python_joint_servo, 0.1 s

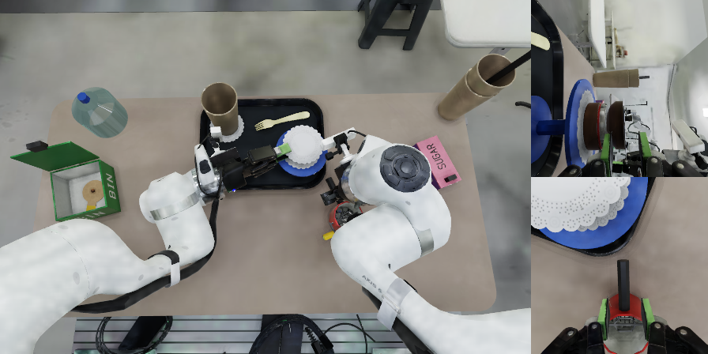R joints 10 -4 14 -135 0 137 3, 476 -194 100, 12 4 -99, 39 -92 1, 40. L joints -18 23 -11 -121 -134 120 70, 566 -59 137, 40 -92 0, 0 0 100, 32. Camera 314 -17 875, 25 1 -97, -1 -100 -1
right.servo_j([0.181, -0.078, 0.248, -2.353, -0.007, 2.398, 0.060])
right.gripper.move(0.040)
left.servo_j([-0.318, 0.397, -0.193, -2.112, -2.340, 2.101, 1.217])
left.gripper.move(0.032)

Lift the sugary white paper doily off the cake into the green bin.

right.servo_j([0.181, -0.076, 0.247, -2.344, -0.001, 2.388, 0.054])
